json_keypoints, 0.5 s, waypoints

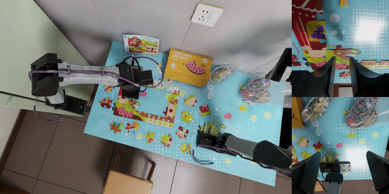R 272 -446 301, 45 -1 -89, -1 -100 0, 86. L 114 69 40, 2 -5 -100, 7 -100 5, 26. Camera -10 -35 832, 18 5 -98, 26 -97 0
{"right": {"points": [218.3, -445.7, 408.8, 272.3, -393.4, 301.2, 271.4, -499.6, 301.5]}, "left": {"points": [111.3, 74.8, 160.0, 115.8, 46.1, 41.3, 112.7, 91.9, 39.1]}}

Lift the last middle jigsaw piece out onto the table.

{"right": {"points": [218.4, -445.8, 408.8, 272.3, -392.9, 301.3, 271.4, -499.9, 301.4]}, "left": {"points": [114.6, 75.9, 148.0, 118.0, 47.3, 29.3, 115.6, 92.3, 27.0]}}
